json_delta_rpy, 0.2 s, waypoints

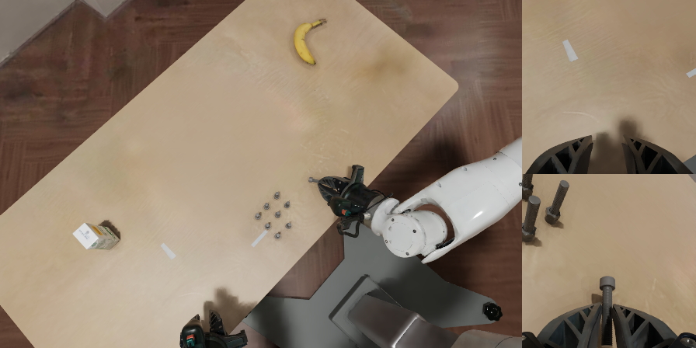R 439 -84 46, 75 7 -66, 51 -70 50, 7. L 408 303 132, 46 -22 -86, -44 -90 0, 21. Camera 409 138 892, 17 -15 -97, -69 -73 -1

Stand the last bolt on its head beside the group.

{"right": {"position": {"x": 1.0, "y": 15.1, "z": 13.3}, "rotation": {"roll": -16.7, "pitch": 1.4, "yaw": 16.9}, "grip": 0.00}, "left": {"position": {"x": 0.0, "y": -0.1, "z": -0.2}, "rotation": {"roll": 0.0, "pitch": 0.0, "yaw": 0.1}}}
